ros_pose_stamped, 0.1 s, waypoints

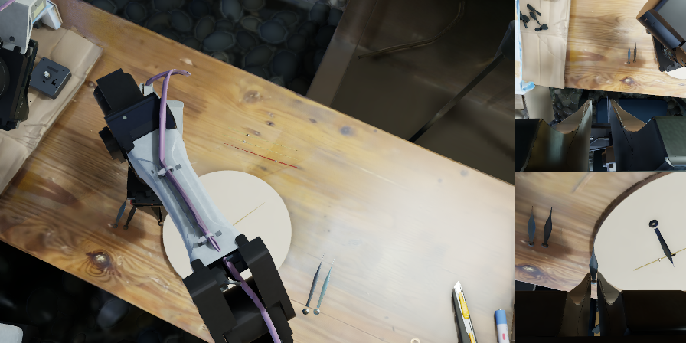R 279 135 61, 3 2 -100, 33 -94 -1, 6. L 271 280 326, 48 2 -88, 2 -100 -2, 17. Camera 20 -113 1111, 33 12 -94, 35 -94 0
right_pose: {position: {x: 0.2786, y: 0.1346, z: 0.0614}, orientation: {x: -0.986, y: -0.169, z: -0.015, w: 0.010}}
right_gripper: {position: 0.0057}
left_pose: {position: {x: 0.2712, y: 0.2799, z: 0.3262}, orientation: {x: -0.968, y: -0.006, z: -0.249, w: 0.010}}
left_gripper: {position: 0.0170}

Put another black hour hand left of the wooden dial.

right_pose: {position: {x: 0.2681, y: 0.1555, z: 0.0557}, orientation: {x: -0.997, y: -0.071, z: -0.017, w: 0.003}}
right_gripper: {position: 0.0008}
left_pose: {position: {x: 0.2715, y: 0.2800, z: 0.3261}, orientation: {x: -0.968, y: -0.004, z: -0.252, w: 0.008}}
left_gripper: {position: 0.0160}
